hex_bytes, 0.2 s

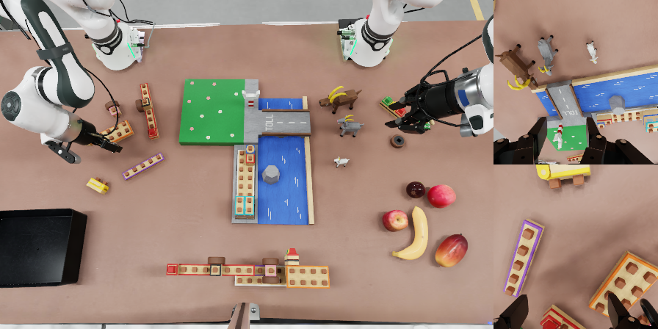R -492 949 413, 23 96 12, -84 13 53, 89. L 382 714 388, -43 88 20, -29 8 -95, 49. Camera 1047, -2 94 33, 100 2 0

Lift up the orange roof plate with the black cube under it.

82C8FD7E97F07F38F8016800800800800800800764
